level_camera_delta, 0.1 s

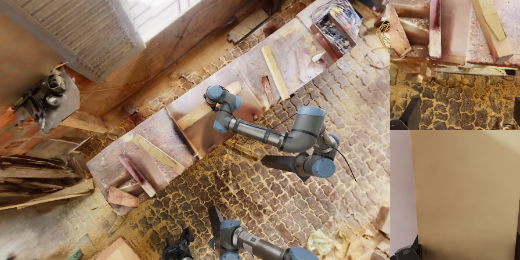R 107 1299 322, 1 100 0, 58 0 -82, 73. L -94 945 -370, -32 87 37, 76 0 65, 87. Camera 1370, 0 99 12, 100 0 0

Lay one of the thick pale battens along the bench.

R501503500500500500459
